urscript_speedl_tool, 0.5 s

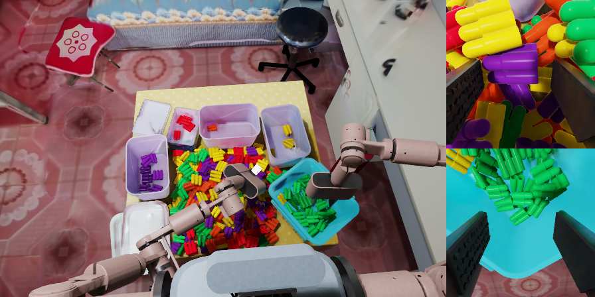R 328 1104 336, 0 100 -7, 100 0 -4, 53. L 127 1236 486, 44 80 42, 70 -1 -71, 54. Camera 1297, -1 90 44, 100 1 0

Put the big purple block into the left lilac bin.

speedl(in_tool([0.000, 0.000, 0.000, 0.00, 0.00, 0.00]), a=5) # right
rq_move(94) # right
speedl(in_tool([0.001, 0.000, 0.012, 0.00, 0.00, 0.00]), a=5) # left
rq_move(91) # left
